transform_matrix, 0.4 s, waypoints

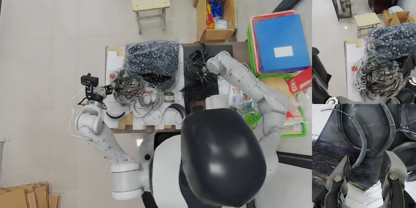R 503 -206 89, 18 12 -98, 56 -83 0, 50. L 455 341 328, 93 -26 -26, -26 -96 2, 120. Camera 141 121 1227, 16 -2 -99, -11 -99 0
right matrix: 0.809 0.559 0.182 0.503 0.546 -0.829 0.117 -0.206 0.216 0.005 -0.976 0.089; gripper: 0.050
left matrix: 0.258 -0.265 0.929 0.455 -0.052 -0.964 -0.260 0.341 0.965 0.019 -0.263 0.328; gripper: 0.120

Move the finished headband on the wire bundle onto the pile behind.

right matrix: 0.842 0.540 0.009 0.501 0.540 -0.842 0.002 -0.205 0.009 0.003 -1.000 0.023; gripper: 0.040
